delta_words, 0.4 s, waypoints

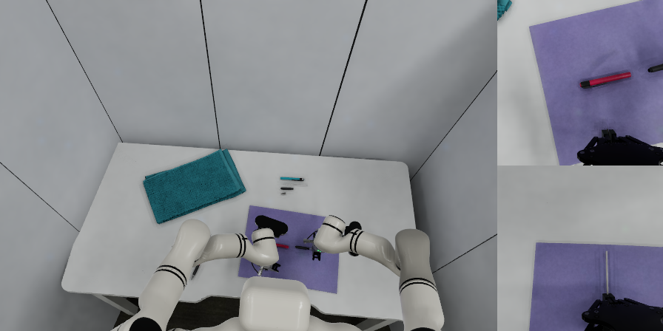R 213 1282 390, 3 99 15, -9 15 -98, 2. L 50 1286 332, 3 100 8, 93 0 -36, 6. Camera 1316, 0 87 48, 100 1 0

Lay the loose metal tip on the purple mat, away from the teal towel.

R left 13 near 10 tipaway 0 close 2 L right 12 down 5 near 21 tipnear 1 cw 9 close 6
